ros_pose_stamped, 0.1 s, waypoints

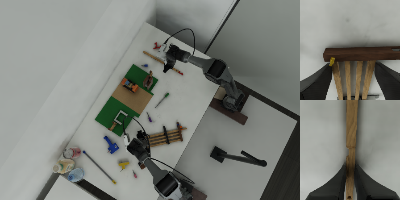R 415 -318 14, 0 0 -100, -1 -100 0, 11. L 307 151 21, -16 -17 -97, 68 -74 2, 65. Camera 291 131 1440, 8 -14 -99, -86 -50 0
right_pose: {position: {x: 0.4149, y: -0.3182, z: 0.0142}, orientation: {x: -1.000, y: 0.004, z: 0.002, w: 0.002}}
right_gripper: {position: 0.0111}
left_pose: {position: {x: 0.3067, y: 0.1507, z: 0.0208}, orientation: {x: 0.926, y: 0.359, z: -0.104, w: 0.053}}
left_gripper: {position: 0.0651}

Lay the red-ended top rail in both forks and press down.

right_pose: {position: {x: 0.3755, y: -0.3074, z: 0.0785}, orientation: {x: -1.000, y: 0.004, z: 0.006, w: -0.001}}
right_gripper: {position: 0.0000}
left_pose: {position: {x: 0.3030, y: 0.1482, z: 0.0209}, orientation: {x: 0.921, y: 0.369, z: -0.113, w: 0.054}}
left_gripper: {position: 0.0250}
